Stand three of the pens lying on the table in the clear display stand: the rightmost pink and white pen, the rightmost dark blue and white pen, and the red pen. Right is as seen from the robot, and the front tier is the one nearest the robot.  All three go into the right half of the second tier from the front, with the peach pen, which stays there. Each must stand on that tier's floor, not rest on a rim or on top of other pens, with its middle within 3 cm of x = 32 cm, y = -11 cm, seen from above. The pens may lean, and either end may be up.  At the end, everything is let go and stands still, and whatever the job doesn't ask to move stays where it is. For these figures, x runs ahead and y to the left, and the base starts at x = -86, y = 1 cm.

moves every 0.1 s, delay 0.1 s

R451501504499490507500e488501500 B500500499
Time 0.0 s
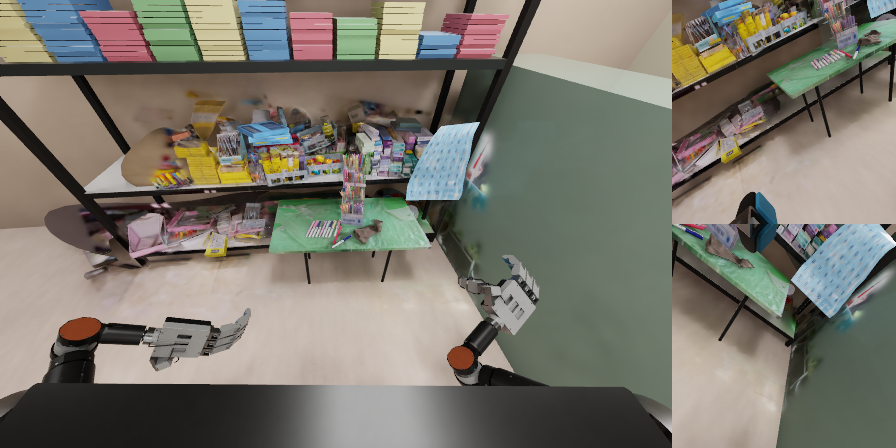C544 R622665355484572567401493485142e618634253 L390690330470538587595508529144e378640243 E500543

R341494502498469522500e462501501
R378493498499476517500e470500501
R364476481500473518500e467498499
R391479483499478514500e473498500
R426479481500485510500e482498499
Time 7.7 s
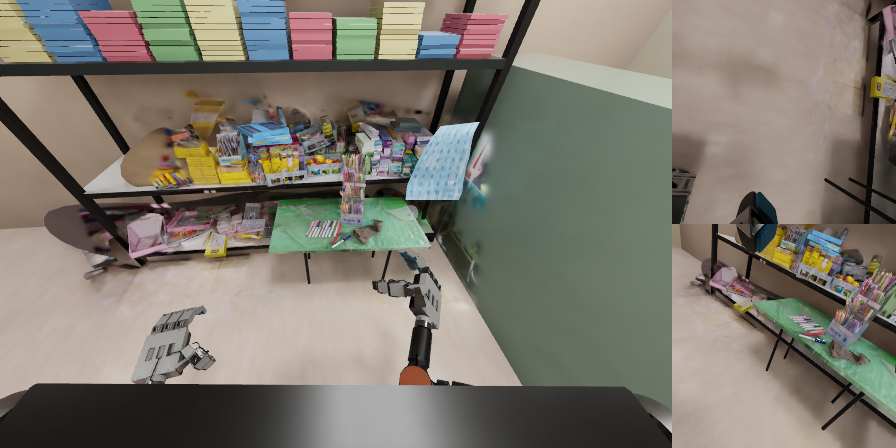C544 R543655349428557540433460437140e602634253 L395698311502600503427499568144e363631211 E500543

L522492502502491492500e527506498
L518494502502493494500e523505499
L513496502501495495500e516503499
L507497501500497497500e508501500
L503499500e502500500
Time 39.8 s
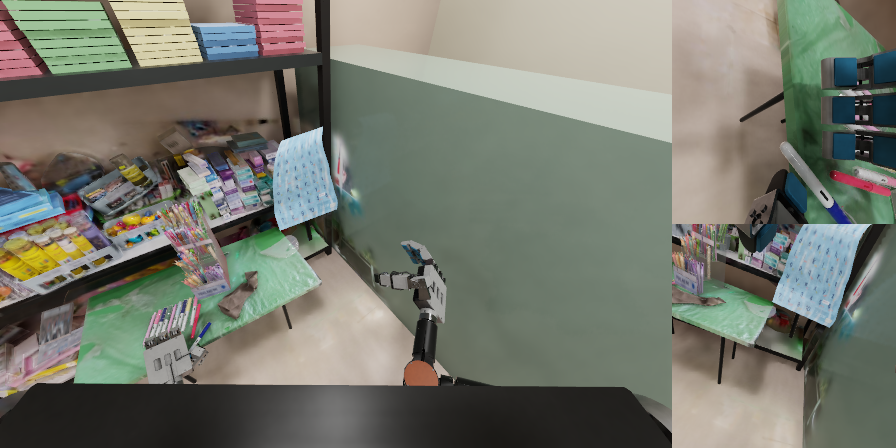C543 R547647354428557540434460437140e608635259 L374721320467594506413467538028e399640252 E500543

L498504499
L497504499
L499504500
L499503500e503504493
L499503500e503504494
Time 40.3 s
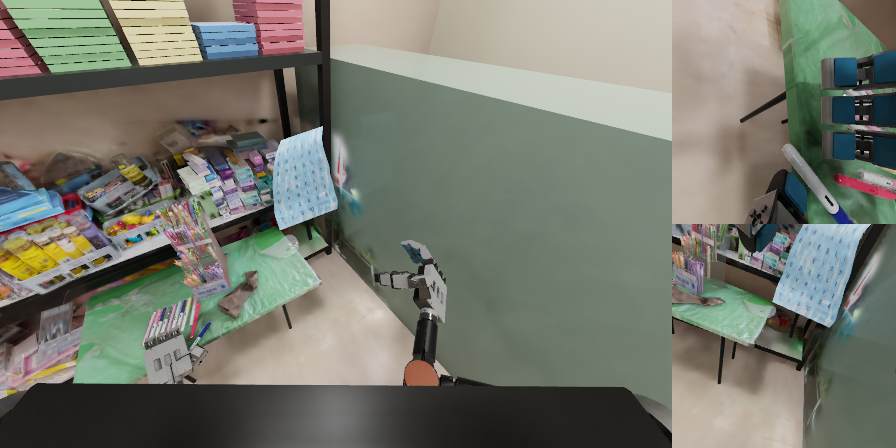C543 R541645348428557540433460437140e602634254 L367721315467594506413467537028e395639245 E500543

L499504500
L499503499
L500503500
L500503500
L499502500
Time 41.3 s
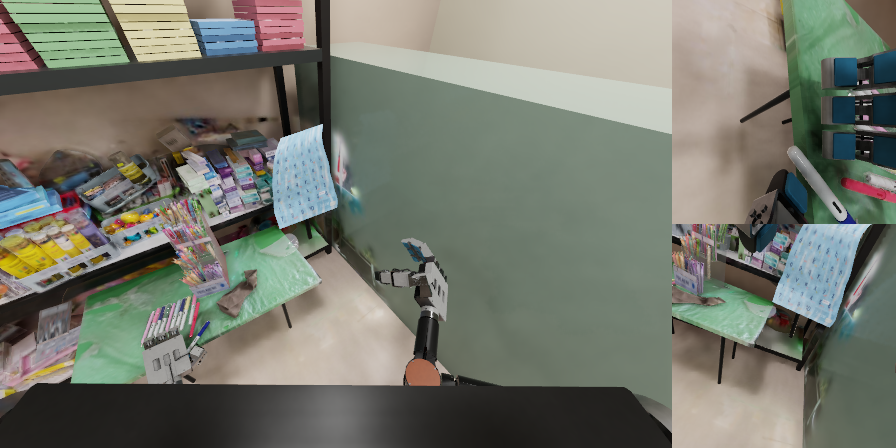C543 R544642350428557540433460437140e605632256 L370719317467594506413467537028e399638245 E500543

hold
hold
hold
hold
hold
hold
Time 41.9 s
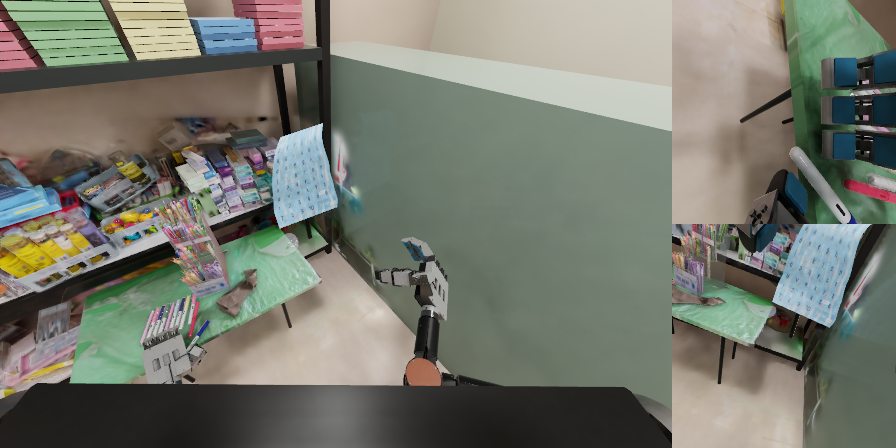C543 R544641350428557540433460437140e605632256 L370719317467594506413467537028e399638245 E500543

hold
hold
L500502500
L500502499
hold
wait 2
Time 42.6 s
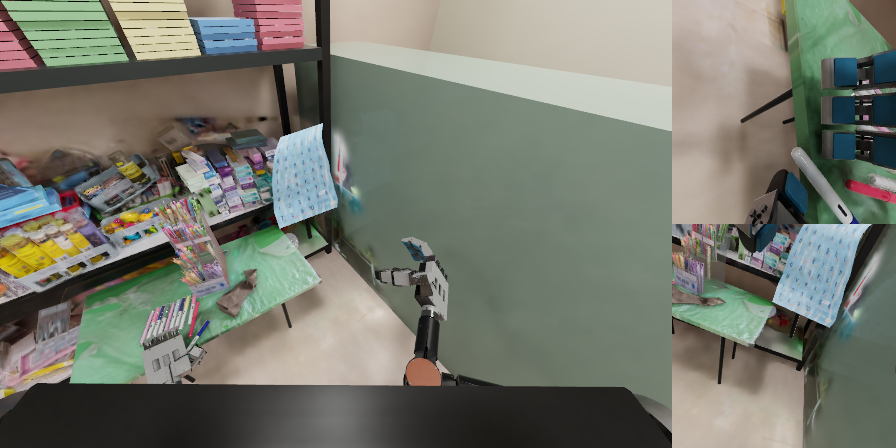C543 R544640350428557540433460437140e606632256 L370719317467594506413467537028e399638245 E500543

hold
L500501499500500500480
L499502499500500500480
L499503499
L499503499
L500502499
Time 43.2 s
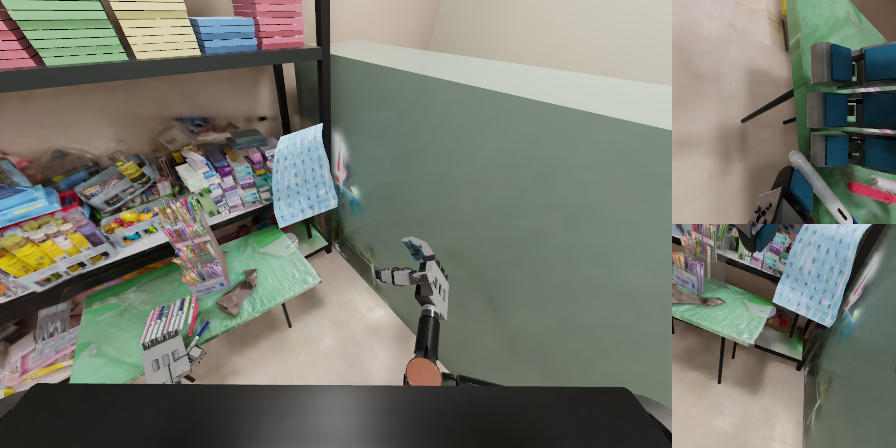C543 R544640350428557540433460437140e606632256 L369720316467594506413467537006e399638244 E500543

hold
hold
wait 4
L500496500
L500491500
L502488499
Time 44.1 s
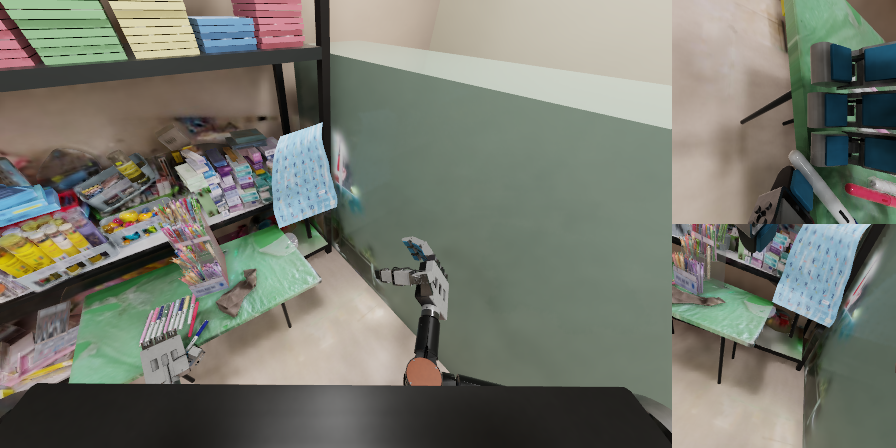C543 R544640350428557540433460437140e606632256 L369718316467594506413467537006e399638239 E500543

L501487499
L501487499
L501491499e492500486
L501491499e490499489
L501488501
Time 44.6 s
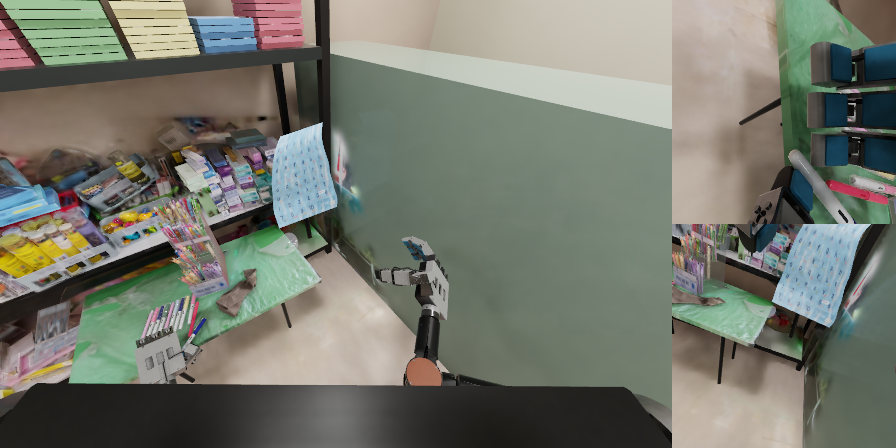C543 R544640350428557540433460437140e606632256 L369712316467594506413467537006e398638226 E500543

L500487500
L500491500
L500497500
hold
hold
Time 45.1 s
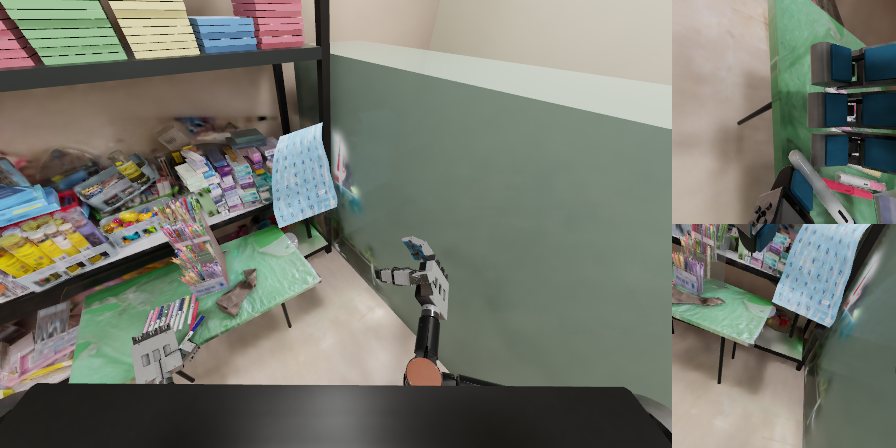C543 R544640350428557540433460437140e606632256 L369707316467594506413467537006e396637221 E500543

hold
L498497505e498501500
L495489518499501500500e491501502
L495478534498502500500e484502505
L502467546497506499500e479502507
L514460550497510498500e475501508
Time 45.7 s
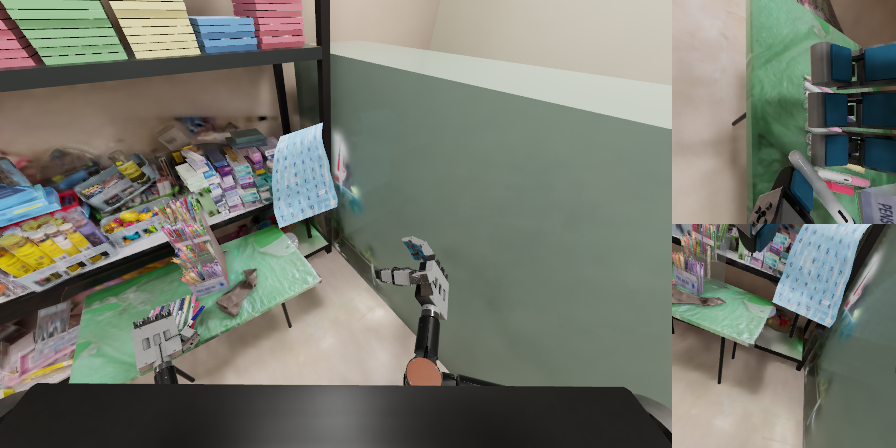C543 R544640350428557540433460437140e606632256 L368700327467594503414469541006e392638223 E500543

L525456546498514498500e474500510
L534457538498516499500e476499508
L533463527499515500500e481499507
L523477515500510499500e489499504
L508492505500503499500e496500501
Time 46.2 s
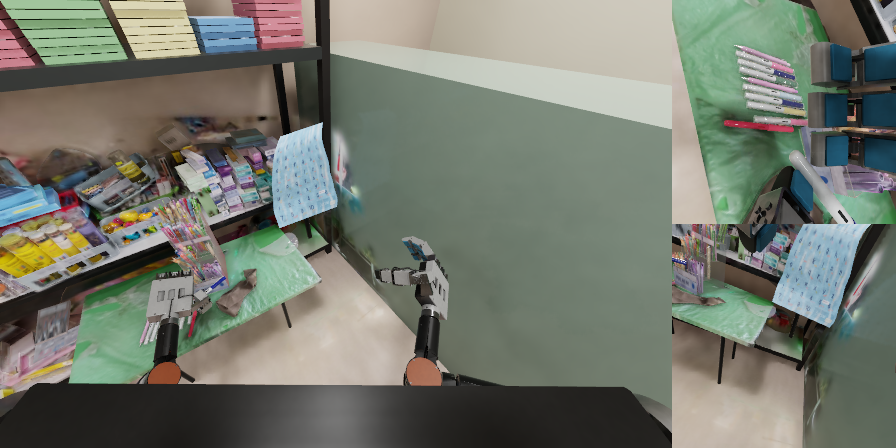C543 R545640350428557540433460437140e606632256 L382680346470595507427473563006e380637227 E500543

L501498501
hold
hold
hold
L502500503500502501500e497500503
L509498512498506503500e493500511
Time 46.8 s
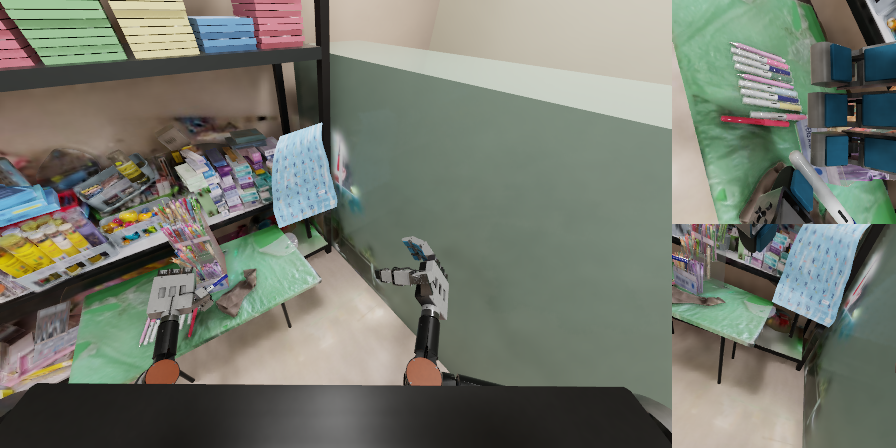C543 R544640350428557540433460437140e606632256 L383678347471595507428473564006e379637228 E500543

L518494522496511507500e488499522
L525488531496517510500e482497531
L528484537495521514500e477493539
L527480538495524520500e474488546
L525475538496526524500e470481549
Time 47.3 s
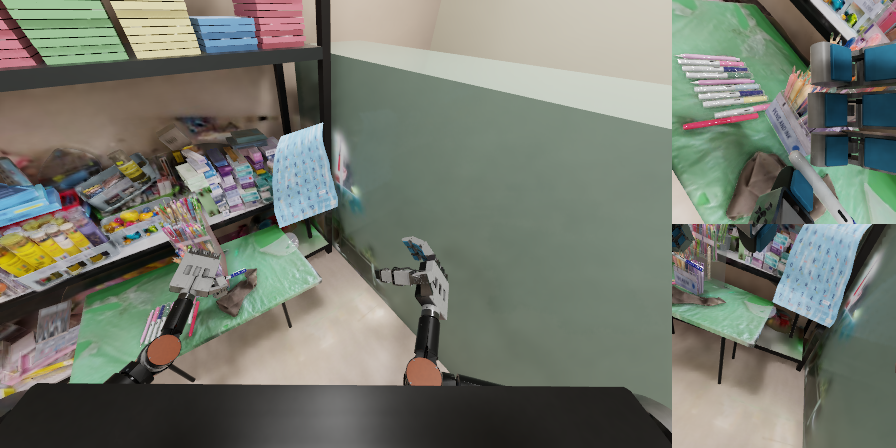C543 R545640350428557540433460437140e606632256 L397672364450586512464467587006e368632246 E500543

L518472537497527528500e468474551
L509470534498528531500e466467549
L497468530499527534500e466460545
L487467526500526535500e466455539
L479466522500524534500e468451532
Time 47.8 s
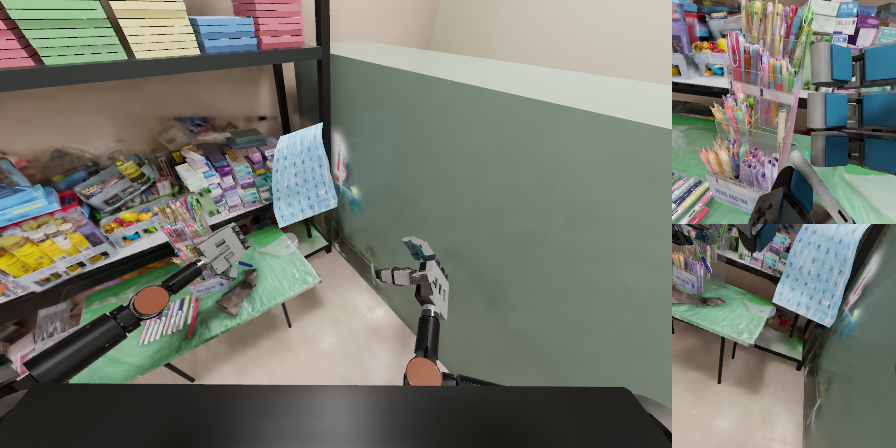C543 R545640350428557540433460437140e606632256 L400658380423550540528469591006e352617268 E500543

L471466518500521533500e471450525
L466467513500519530500e474451517
L464468509500516526500e477455510
L467472505499513521500e482462505
L472477503499510517500e486469501
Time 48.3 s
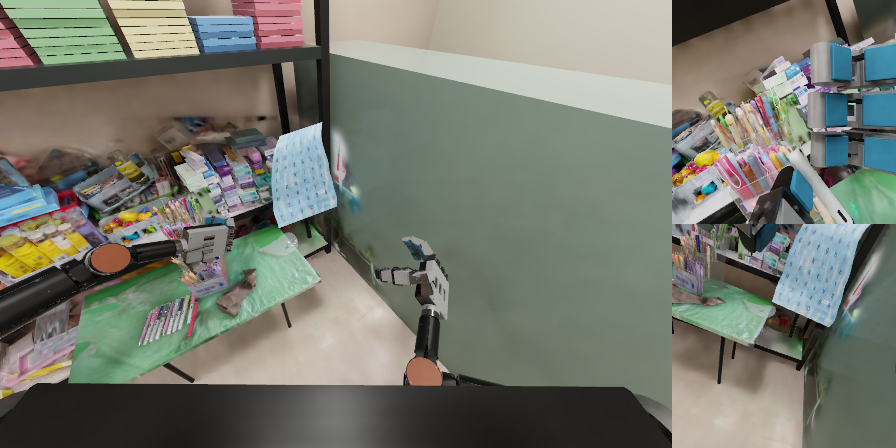C543 R544639350428557540433460437140e606632256 L384641386429505570570500572006e338592279 E500543

L479483501499507511500e490477500
L487490500499504506500e494487499
L495497500e498496500
hold
hold
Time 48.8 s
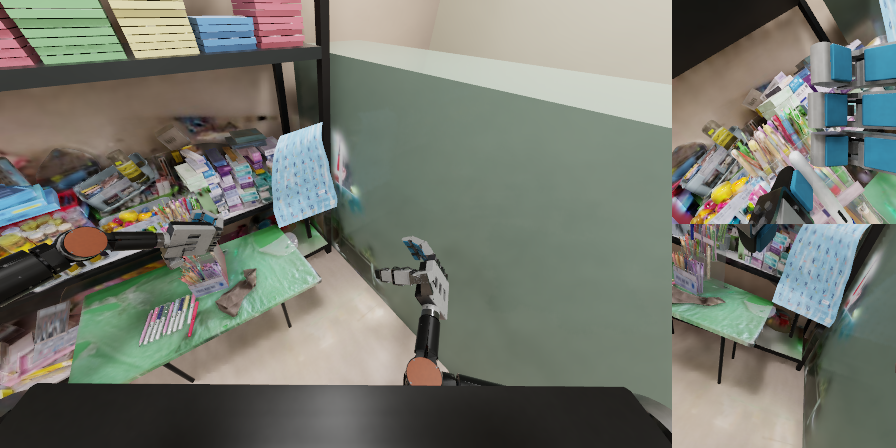C543 R544639350428557540433460437140e606632256 L376635387435496576575512565006e334583279 E500543

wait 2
L499501506
L497502511500501500500
L497503511
L498506510500501500500
L498509509500502500500
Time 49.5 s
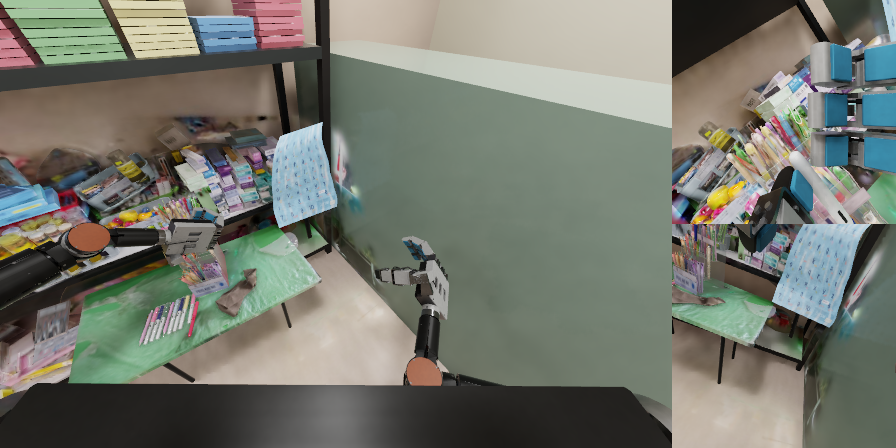C543 R544639350428557540433460437140e606632256 L375636392437496577577512563006e336585281 E500543

L498509507
L499511505
L499513503
L500512502
L500512501
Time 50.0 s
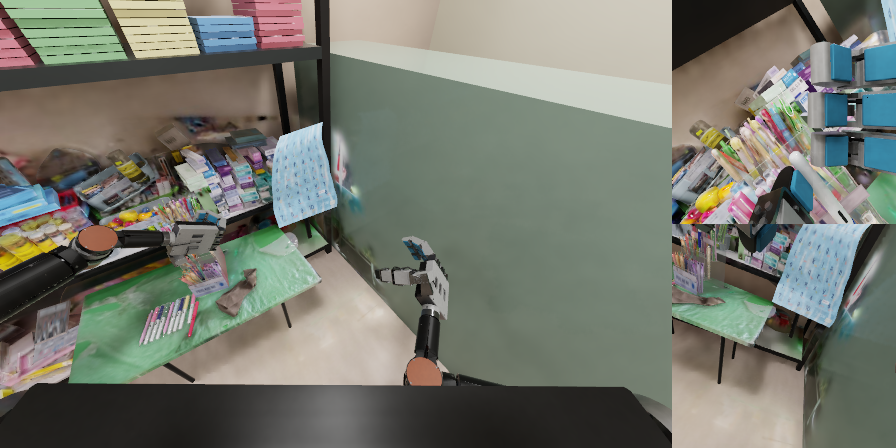C543 R544639350428557540433460437140e606632256 L375642394437496578577512562006e339590282 E500543

L500514500
L500515499
L500514499
L500514500
L500510500
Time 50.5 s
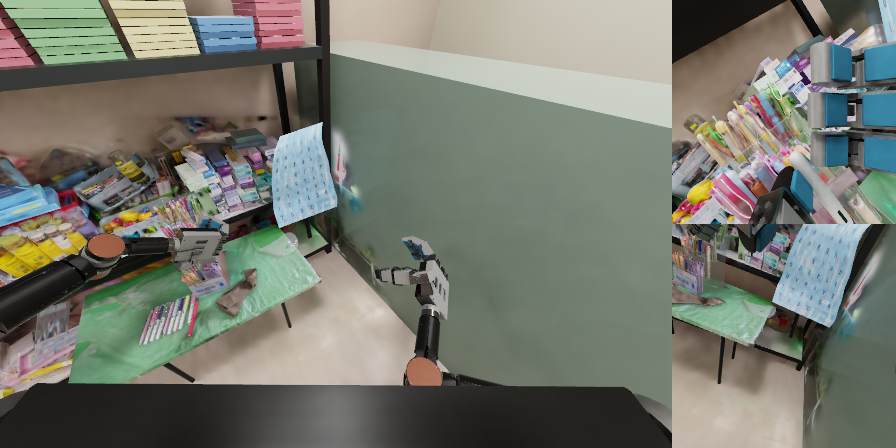C543 R544639350428557540433460437140e606632256 L374649394438496578577512562006e341594282 E500543

L501510500
L500513500
L500513499
L500512499
L500511500
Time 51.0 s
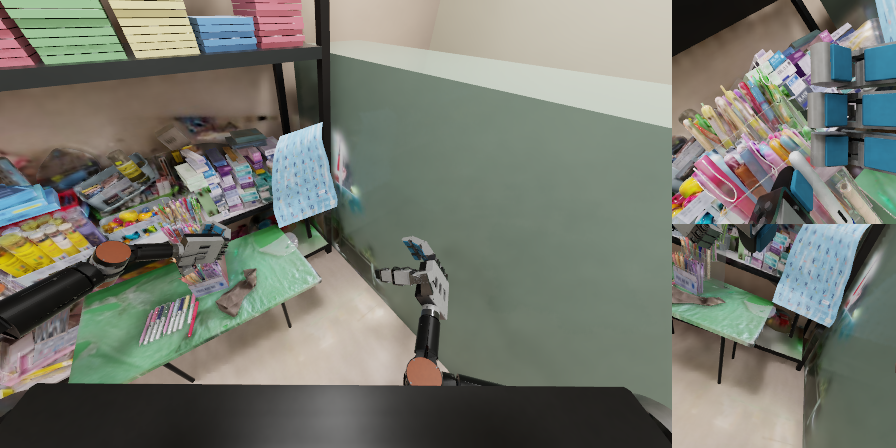C543 R544639350428557540433460437140e606632256 L374655394438496578577512562006e344598281 E500543

L500510500
L501508500
L501507500
L500507500
L500507500
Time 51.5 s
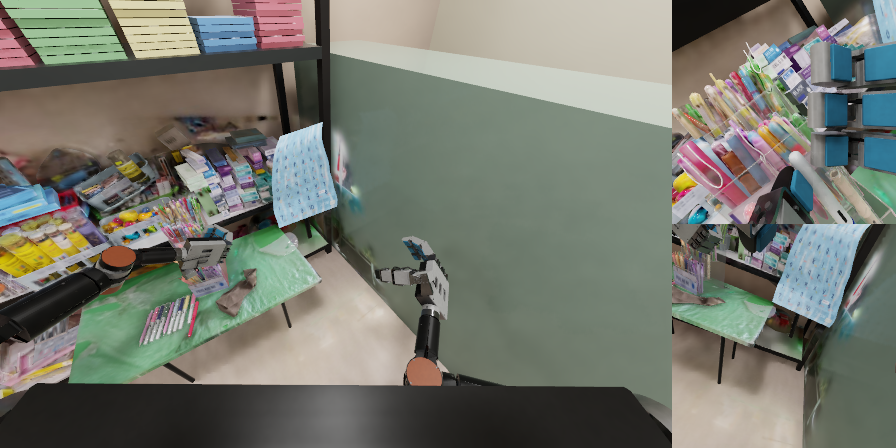C543 R544639350428557540433460437140e606632256 L375659394438496578577512562006e346601281 E500543

L500506500
L500505500
L500505500
L500505500
L500504499
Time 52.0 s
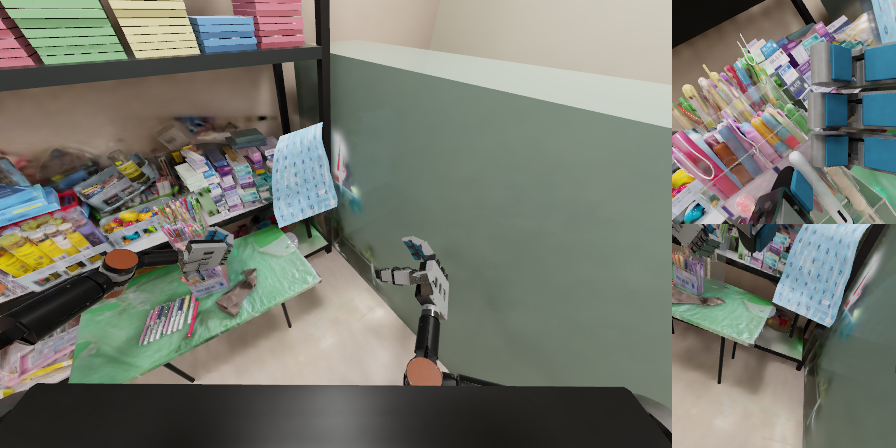C543 R544639350428557540433460437140e606632256 L374662395437496578577512562006e347603281 E500543

L500503499
L500503500
L500503500
L500503500
L500503500
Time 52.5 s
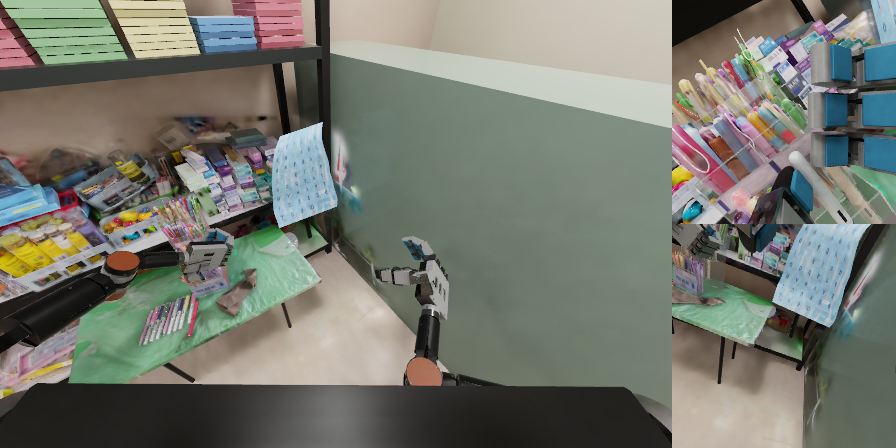C543 R544639350428557540433460437140e606632256 L374664394437496578577512562006e348604281 E500543

L500503500
L500503500
L500503500
L500502500
L500502500
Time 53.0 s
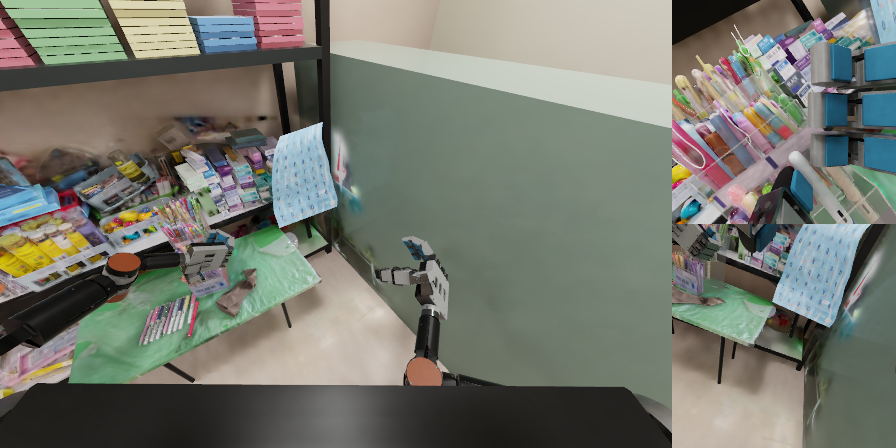C543 R544639350428557540433460437140e606632256 L374665394437496578577512563006e349604281 E500543

L500503500
L500503500
L501502500
hold
hold
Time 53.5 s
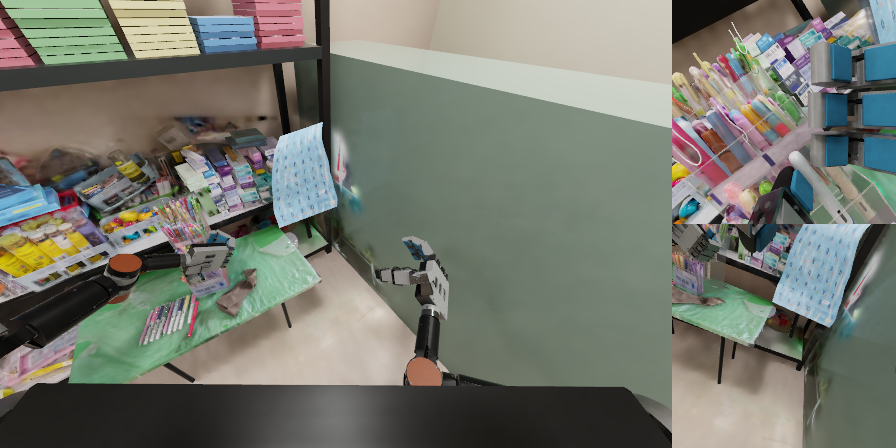C543 R544639350428557540433460437140e606632256 L375666394437496578577512562006e349605281 E500543

hold
hold
L500501500500501500516
L500501500500501500516
L499500500500500500506
hold
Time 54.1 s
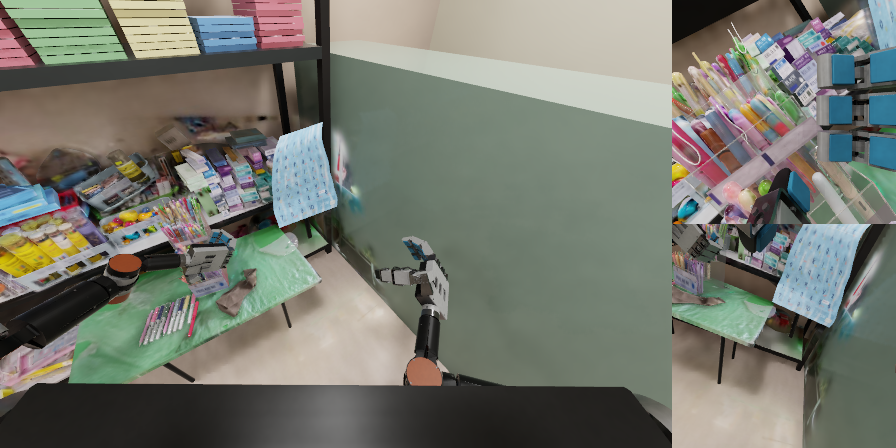C543 R544639350428557540433460437140e606632256 L375666394438496578577512562018e349605281 E500543

hold
hold
hold
hold
hold
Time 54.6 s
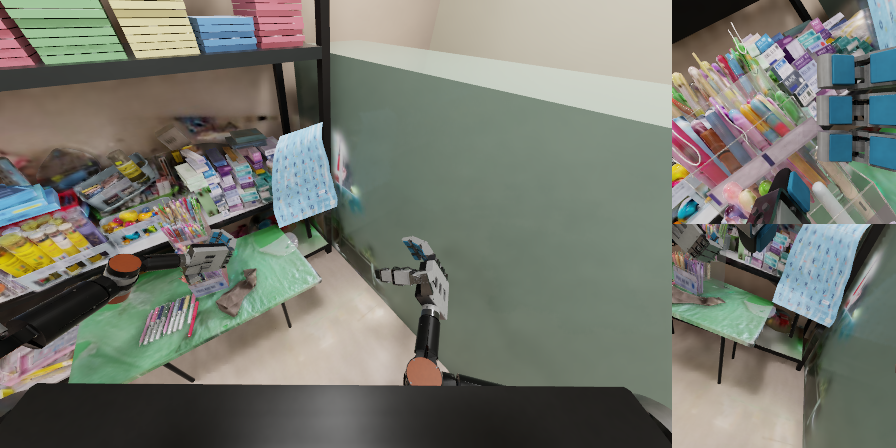C543 R544639350428557540433460437140e606632256 L375666394438496578578512562018e349605281 E500543

hold
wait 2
L502495499
L503489497
L503487497
L503488497
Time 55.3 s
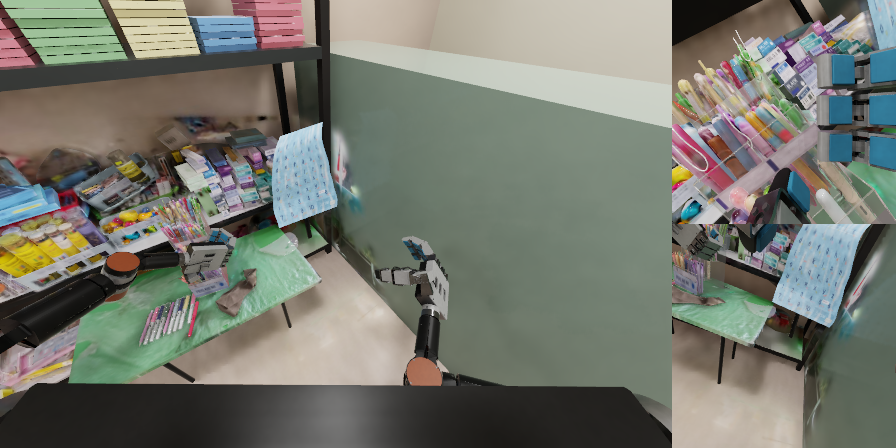C543 R544639350428557540433460437140e606632256 L375662393438496578577512562018e347603280 E500543

L504489496
L505490494
L506491493
L506491494
L506491493
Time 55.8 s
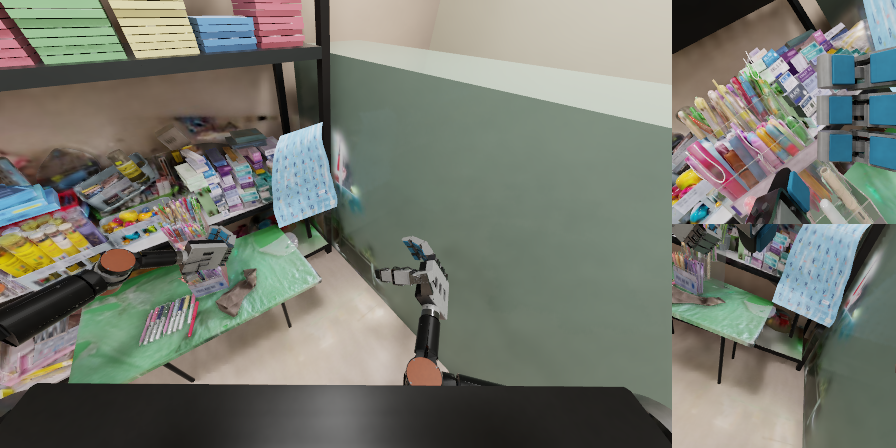C543 R544639350428557540433460437140e606632256 L378657390438496578577512562018e343599279 E500543

L507491492
L507492493
L507492493
L507493492
L508493492
